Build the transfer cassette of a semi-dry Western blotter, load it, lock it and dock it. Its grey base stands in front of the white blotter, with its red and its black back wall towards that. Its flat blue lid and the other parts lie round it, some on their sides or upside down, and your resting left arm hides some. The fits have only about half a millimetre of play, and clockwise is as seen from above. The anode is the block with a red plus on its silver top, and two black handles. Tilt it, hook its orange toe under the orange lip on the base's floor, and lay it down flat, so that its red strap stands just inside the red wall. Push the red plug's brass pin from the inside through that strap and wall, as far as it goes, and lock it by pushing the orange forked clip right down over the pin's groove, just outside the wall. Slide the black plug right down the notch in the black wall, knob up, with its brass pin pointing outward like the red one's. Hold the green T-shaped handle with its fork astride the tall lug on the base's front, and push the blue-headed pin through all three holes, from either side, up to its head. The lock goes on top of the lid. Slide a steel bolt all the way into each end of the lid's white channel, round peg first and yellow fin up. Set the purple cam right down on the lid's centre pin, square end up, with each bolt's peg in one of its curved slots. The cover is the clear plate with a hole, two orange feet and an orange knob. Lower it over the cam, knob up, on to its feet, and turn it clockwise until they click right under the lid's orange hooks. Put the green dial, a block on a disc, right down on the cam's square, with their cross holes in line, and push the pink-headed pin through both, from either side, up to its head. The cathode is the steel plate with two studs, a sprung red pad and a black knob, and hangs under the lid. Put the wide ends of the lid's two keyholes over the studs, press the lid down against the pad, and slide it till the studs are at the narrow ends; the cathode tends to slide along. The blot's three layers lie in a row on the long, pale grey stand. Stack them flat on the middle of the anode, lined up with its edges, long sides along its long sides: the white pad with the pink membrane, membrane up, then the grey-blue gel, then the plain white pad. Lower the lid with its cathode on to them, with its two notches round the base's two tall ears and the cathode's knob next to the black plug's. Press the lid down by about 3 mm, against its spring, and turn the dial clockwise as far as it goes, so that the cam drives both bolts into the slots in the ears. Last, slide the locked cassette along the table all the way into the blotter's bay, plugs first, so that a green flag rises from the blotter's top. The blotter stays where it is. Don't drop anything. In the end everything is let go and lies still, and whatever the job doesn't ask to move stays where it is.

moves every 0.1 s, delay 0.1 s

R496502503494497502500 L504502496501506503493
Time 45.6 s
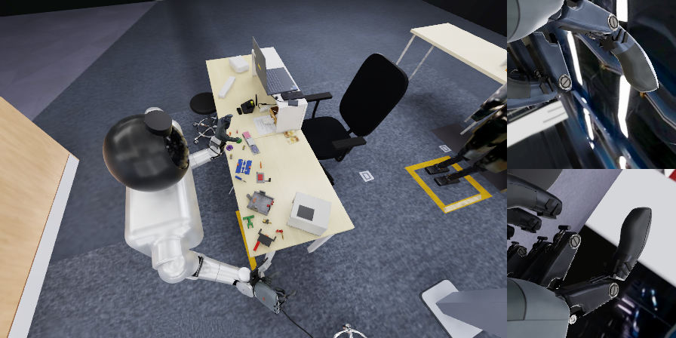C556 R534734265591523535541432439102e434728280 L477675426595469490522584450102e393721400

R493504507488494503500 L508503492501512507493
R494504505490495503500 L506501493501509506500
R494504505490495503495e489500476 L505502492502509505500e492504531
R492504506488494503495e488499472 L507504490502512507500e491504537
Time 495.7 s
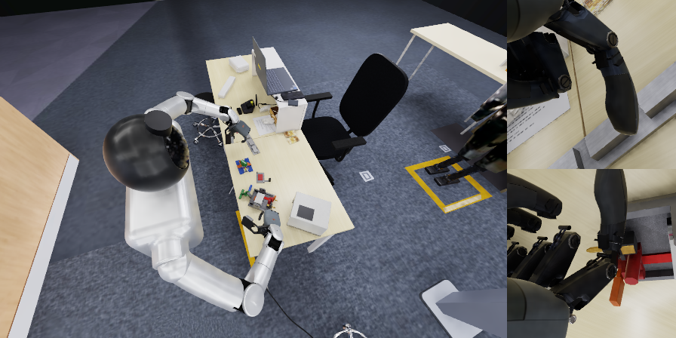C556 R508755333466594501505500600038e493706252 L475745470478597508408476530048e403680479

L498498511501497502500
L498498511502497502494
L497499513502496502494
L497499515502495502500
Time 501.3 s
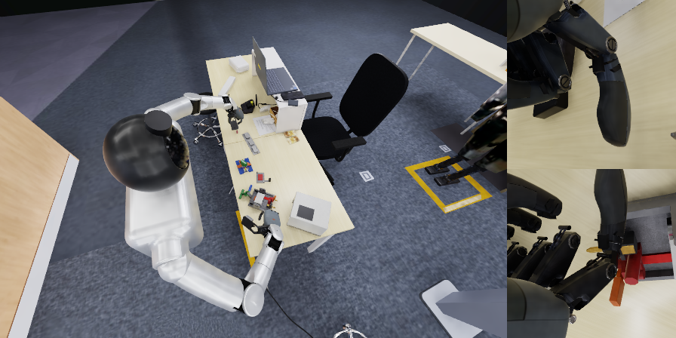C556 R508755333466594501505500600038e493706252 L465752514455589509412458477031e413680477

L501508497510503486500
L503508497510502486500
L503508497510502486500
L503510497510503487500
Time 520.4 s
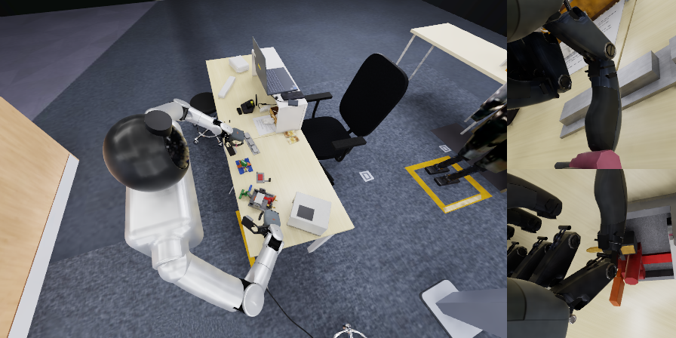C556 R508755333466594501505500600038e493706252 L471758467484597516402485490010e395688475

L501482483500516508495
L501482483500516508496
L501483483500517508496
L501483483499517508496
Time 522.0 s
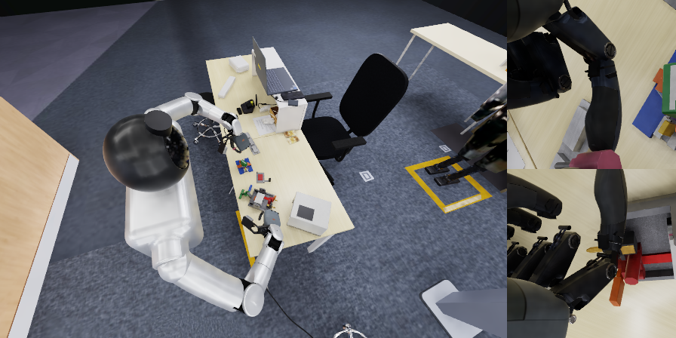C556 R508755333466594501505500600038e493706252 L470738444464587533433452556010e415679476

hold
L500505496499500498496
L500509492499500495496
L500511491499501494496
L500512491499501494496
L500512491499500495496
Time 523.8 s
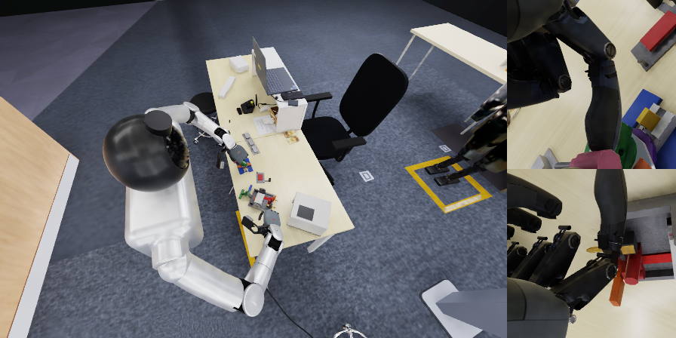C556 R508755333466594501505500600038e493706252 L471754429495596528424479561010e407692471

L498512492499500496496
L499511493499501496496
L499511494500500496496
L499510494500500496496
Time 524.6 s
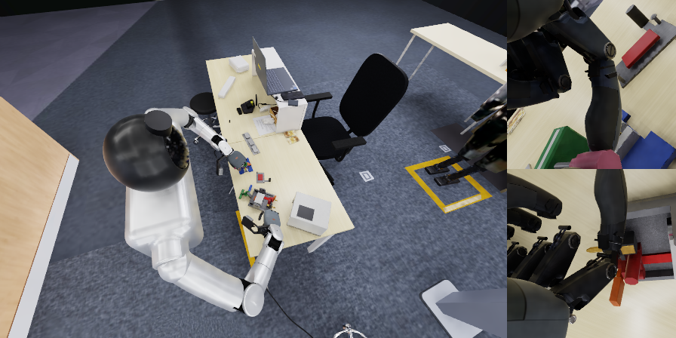C556 R508755333466594501505500600038e493706252 L471762424508596526423490562010e404697468

L500506496499500498496
L501505497500500497496
L500505498
L499504498500500499496
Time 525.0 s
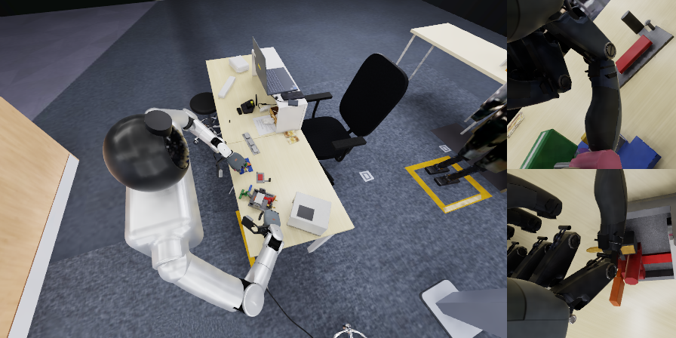C556 R508755333466594501505500600038e493706252 L471764422512596525423493563010e403699466

L501503500
L501503502
L502503503
L502503503500500499496
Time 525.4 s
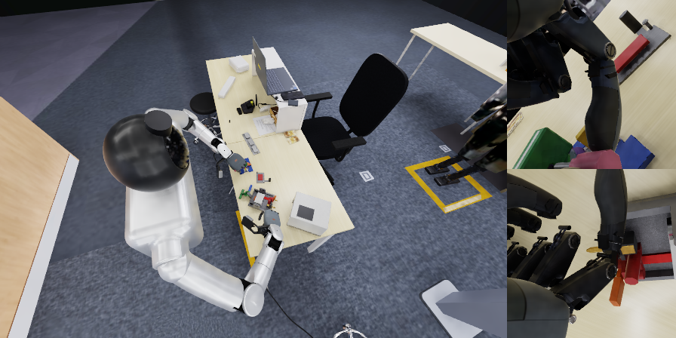C556 R508755333466594501505500600038e493706252 L472765422512596525422494563010e403700466

L503502502
L502502502
L502502502
L503502503500500499496
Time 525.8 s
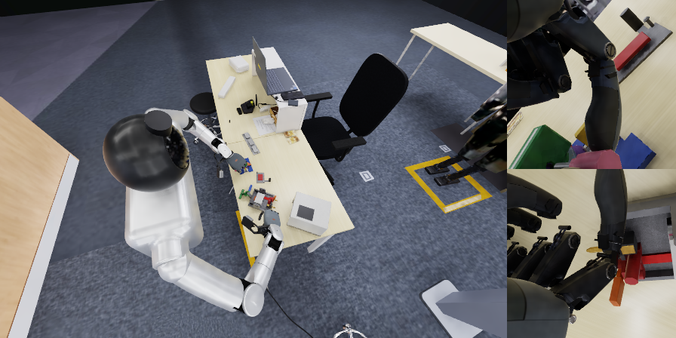C556 R508755333466594501505500600038e493706252 L472765422513596525422494563010e403700466

L503501503
L503502503
L504502503500501499496
L504501502
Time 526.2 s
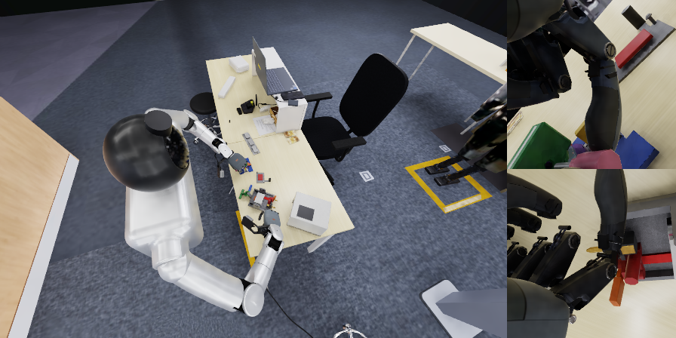C556 R508755333466594501505500600038e493706252 L473766423514596524422495563010e403700465

L502501502
hold
hold
hold
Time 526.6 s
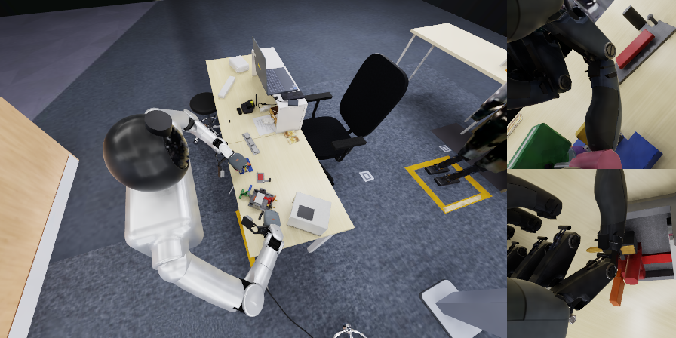C556 R508755333466594501505500600038e493706252 L474766424514596524423496563010e404700465

hold
L501500501
L502500502
L502500503
L502500503500500499496
L502500503
L502501503
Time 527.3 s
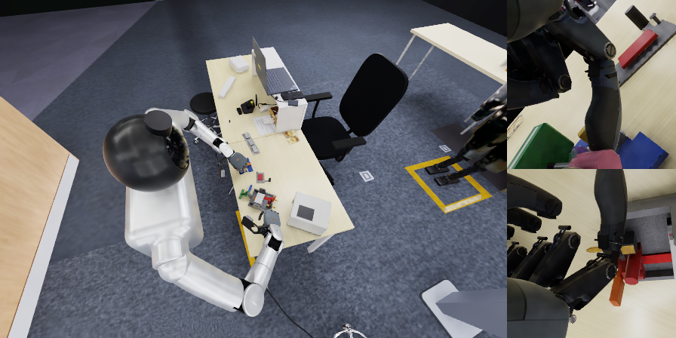C556 R508755333466594501505500600038e493706252 L475766424515596524423496564010e404700465

L502500503
hold
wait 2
L502499502
L503499503
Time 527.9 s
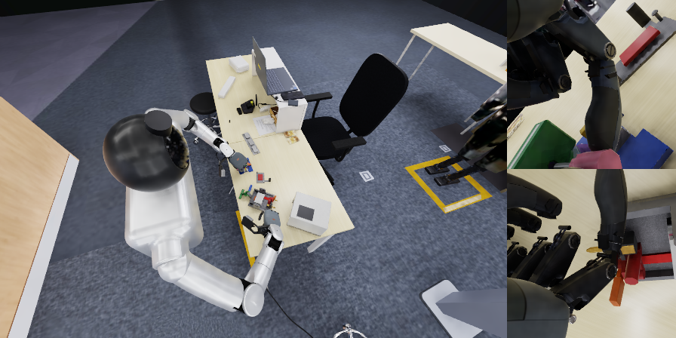C556 R508755333466594501505500600038e493706252 L475767425515596524423496564010e404700465

L504499504
L504500504
L503500503
L503499503
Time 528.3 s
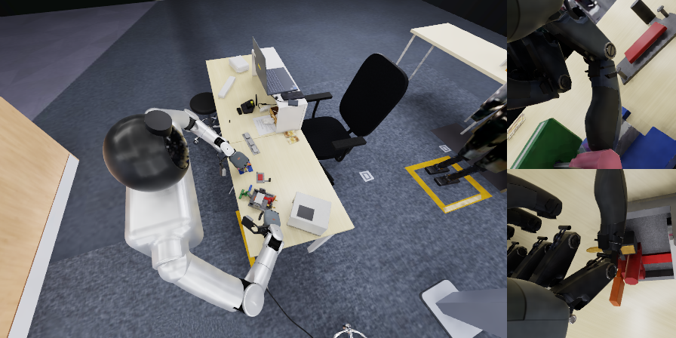C556 R508755333466594501505500600038e493706252 L476767427515596524423496564010e405700466

L503499503
L503499503
L503500502
L503500502
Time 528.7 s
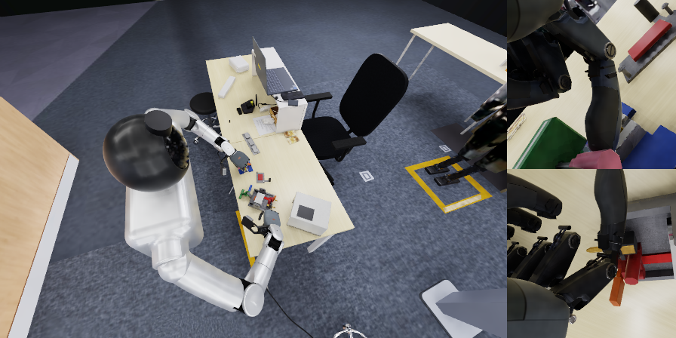C556 R508755333466594501505500600038e493706252 L477767428515596524423496564010e405699466

L503499503
L503499503
L503499503
L502500501
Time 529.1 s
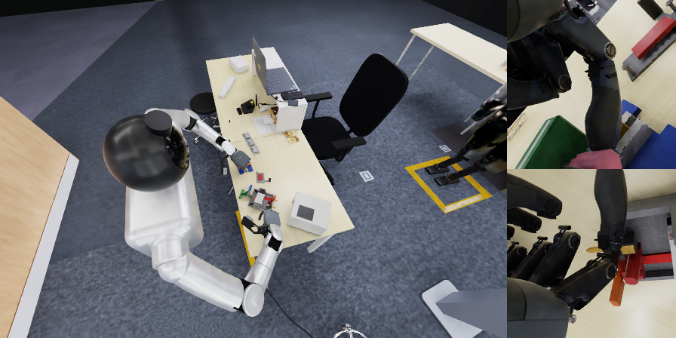C556 R508755333466594501505500600038e493706252 L478767429515596524423496564010e406699466

L502500501
L502499502
L502499503
L503499503
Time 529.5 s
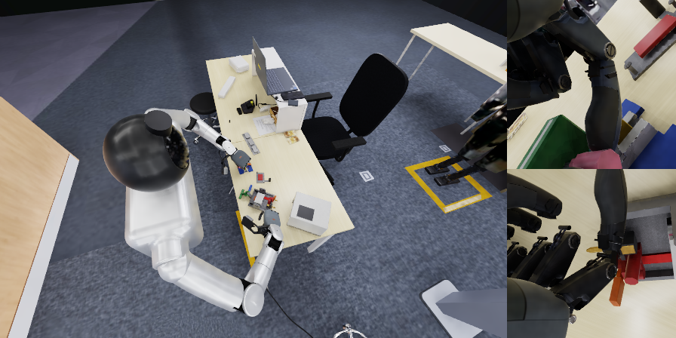C556 R508755333466594501505500600038e493706252 L479767429515596524423496564010e406699466

L502500502
hold
hold
hold
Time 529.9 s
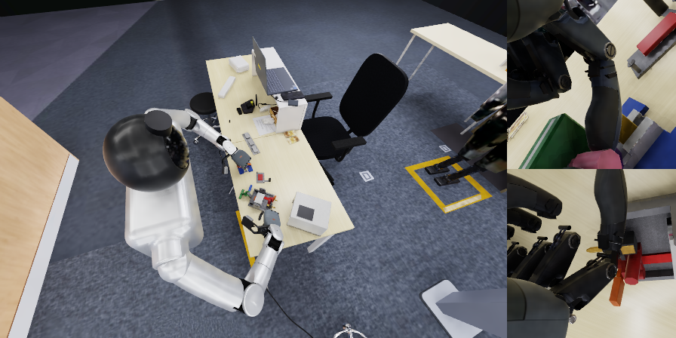C556 R508755333466594501505500600038e493706252 L479767430515596524423496564010e406699466

hold
L501499501
L502499502
L502500502
L502500502
L502500502
L502499502
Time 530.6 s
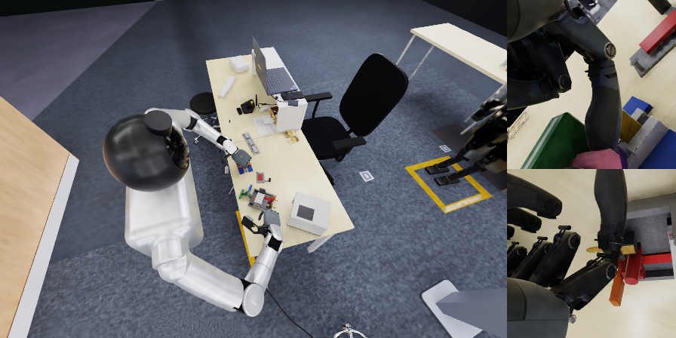C556 R508755333466594501505500600038e493706252 L480767431515596524423496564010e407699466

hold
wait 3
L500500500499500500527
L500500500499500500527
L500500500500500500515
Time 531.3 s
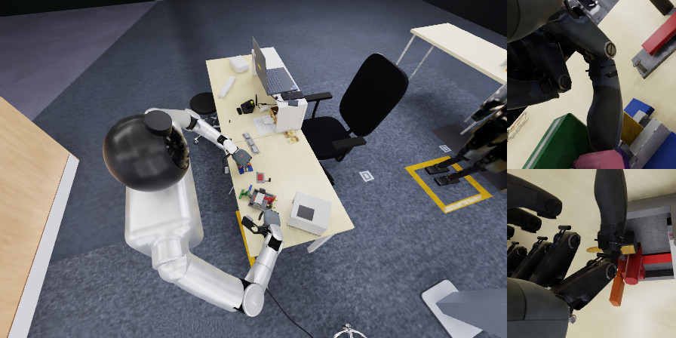C556 R508755333466594501505500600038e493706252 L480766431515596523423497564018e407699466

L499501500500500500506
hold
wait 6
L499488499
L498477498
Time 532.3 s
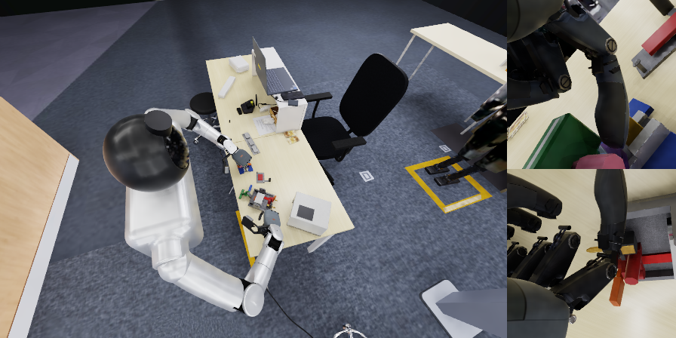C556 R508755333466594501505500600038e493706252 L480766431515596523423497564024e407699466

L500476500497495503505
L501481503495490506505
L501487503494488507507
L501491503493488507506
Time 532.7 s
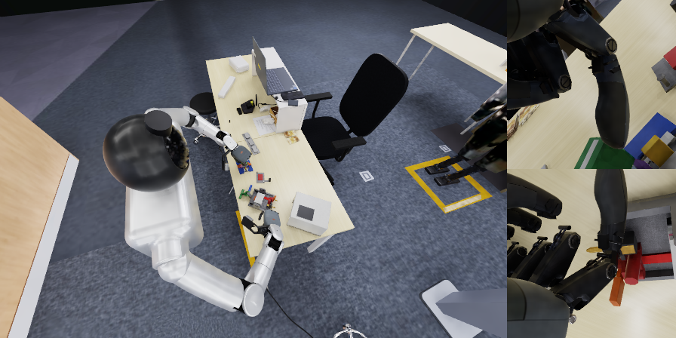C556 R508755333466594501505500600038e493706252 L479758431507598519417495556026e405697468

L500493503493487508505
L501494502493486508500
L501494501492487508506
L500494501492487508506
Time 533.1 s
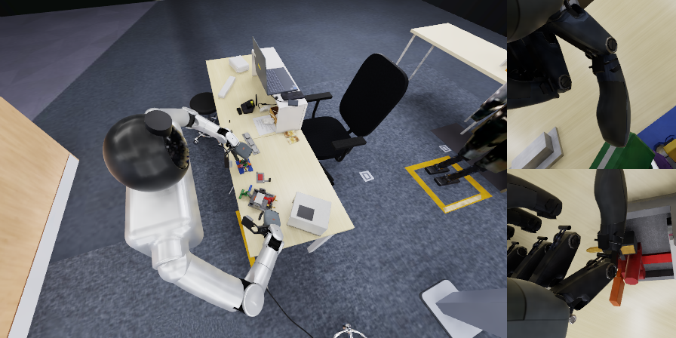C556 R508755333466594501505500600038e493706252 L479755433492599509409489539028e405697468

L501494502493487508507
L500495501493488508506
L501495502493487508506
L500495502493487508506
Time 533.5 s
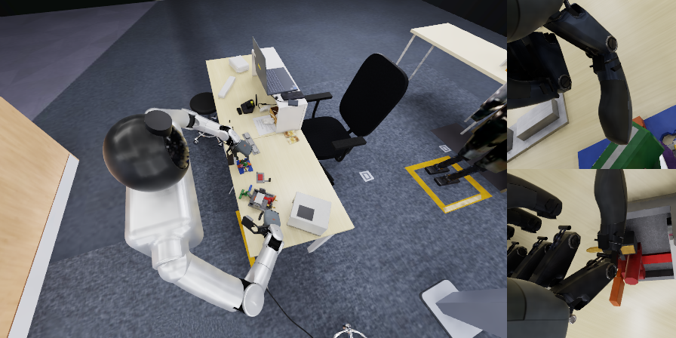C556 R508755333466594501505500600038e493706252 L479753434480598496404481522031e405699467

L500494501493487508507
L500495502492487508506
L501495502492487508505
L501495502493487508500
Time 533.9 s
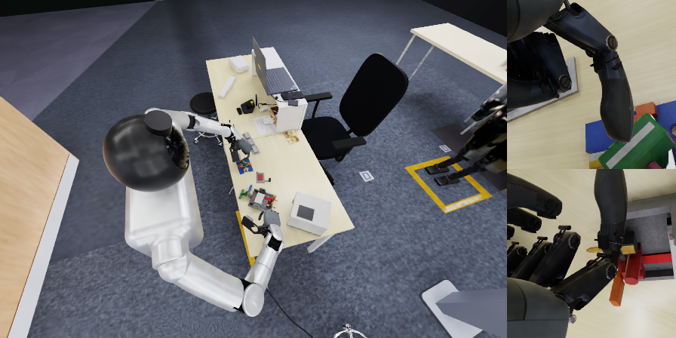C556 R508755333466594501505500600038e493706252 L479751435470593480405471505034e405701465

L501494501492487508506
L500494501492487508506e500510489
L500495502493487508505e500509489
L500495500492486508500
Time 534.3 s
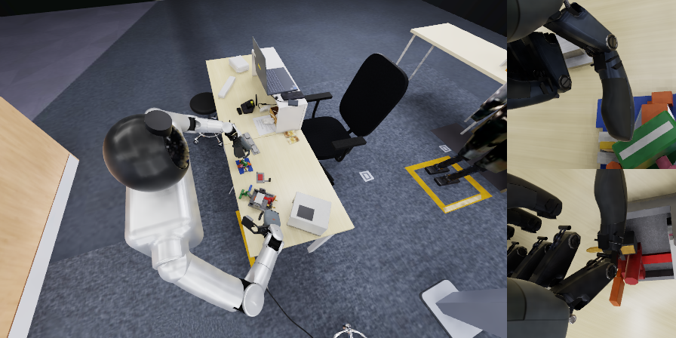C556 R508755333466594501505500600038e493706252 L479748436465586464409459490036e405703462

L500497500495492505500
hold
hold
hold
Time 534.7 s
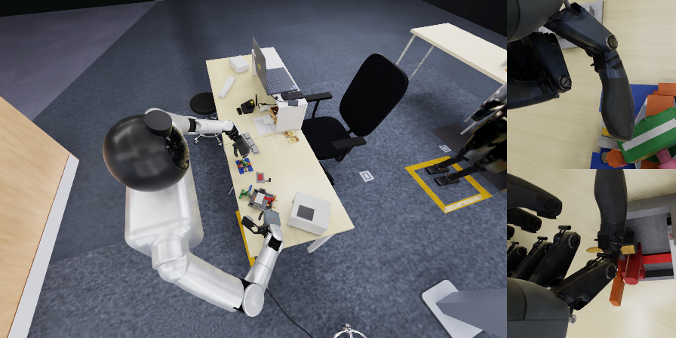C556 R508755333466594501505500600038e493706252 L479748437464582456413453484036e406705460

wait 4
L504499495501502498500
L507499491501503496500
L509499487501503494500
L509500487501503494500
L509500486501503495500
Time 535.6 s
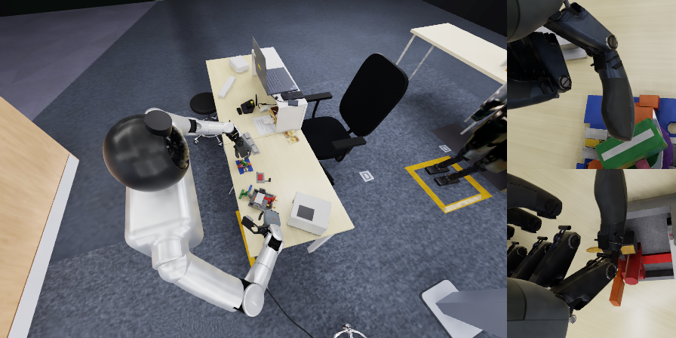C556 R508755333466594501505500600038e493706252 L482748433467585458410458486036e407706459

L509499487502503495500
L507498490501502496500
L507498490501501495500
L509498489502501494500
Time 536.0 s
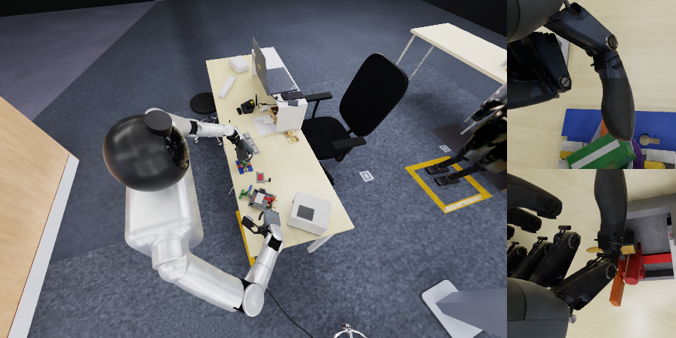C556 R508755333466594501505500600038e493706252 L485747429471587461407464488036e408707457

L509499487501502494500
L509499487501502494500
L509498487502502494500
L509498487502502494500
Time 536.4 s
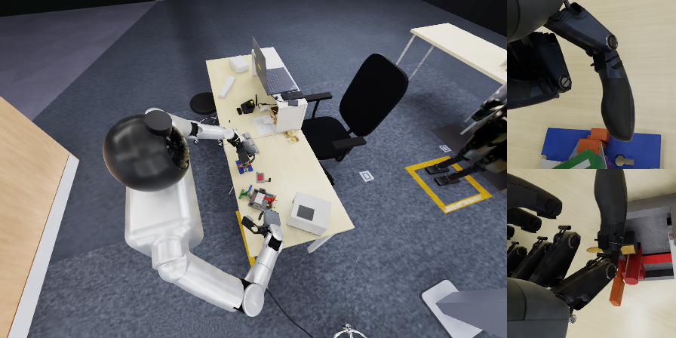C556 R508755333466594501505500600038e493706252 L489747425478591464405472489036e409708455

L506498492501501496500
L507497493501499495500
L511497492502498493500
L510498489502498493500
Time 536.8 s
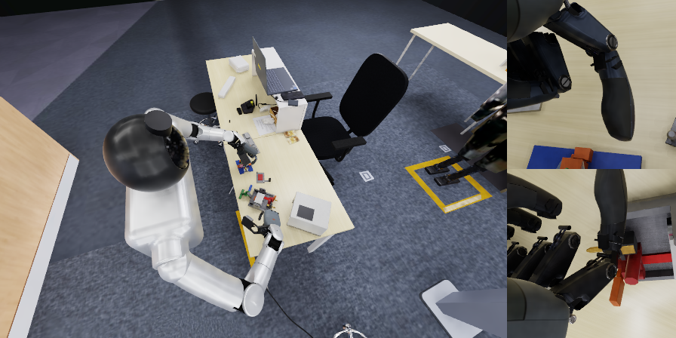C556 R508755333466594501505500600038e493706252 L493746422485593466403480487036e410709453

L510497489502498493500
L507498491502499495500
L509499495504494493500e496510484
L512498499506489490500e493514478
